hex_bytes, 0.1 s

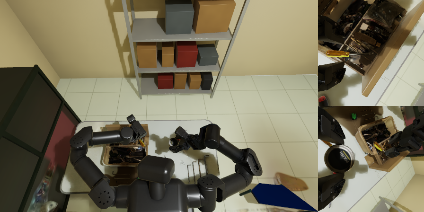R 71 1118 469, -56 77 32, 50 0 87, 68. L -174 1193 537, -11 98 17, 81 -1 58, 45. Camera 1392, -2 82 57, 100 2 0

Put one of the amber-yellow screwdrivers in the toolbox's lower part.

8008008008008008004F87EB802838800800800735
